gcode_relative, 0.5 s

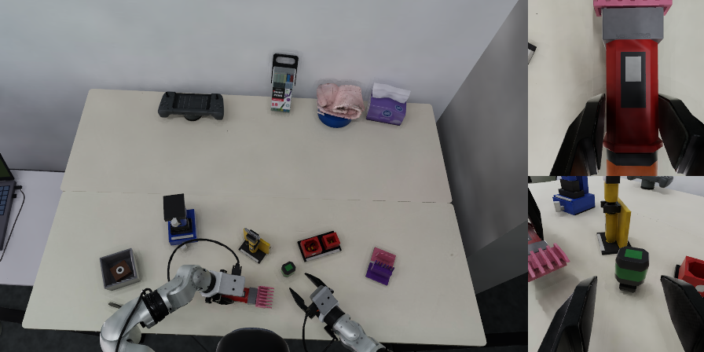R 267 -103 68, 70 68 -22, 71 -71 5, 49. L 241 73 41, -4 -51 -86, -100 9 -2, 36. Camera 26 -6 1099, 47 1 -88, 4 -100 1

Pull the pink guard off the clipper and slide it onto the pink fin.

T1 G91 G1 X-14.2 Y2.8 Z42.4 A-4.0 B-14.5 C24.2 S62.4
T2 G91 G1 X27.2 Y-27.3 Z30.5 A-22.1 B-15.7 C-2.3 S0.0
